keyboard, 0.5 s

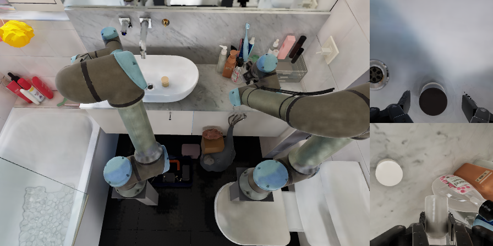R 373 878 746, 9 85 51, -49 -41 77, 33. L -337 935 762, 2 100 -6, -99 1 -15, 77. Camera 988, 0 89 45, 100 0 0

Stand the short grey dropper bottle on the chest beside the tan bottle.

R> d115 r35 w55 i18 q22 l23 x33 L> d1 f26 w2 k3 q3 x40
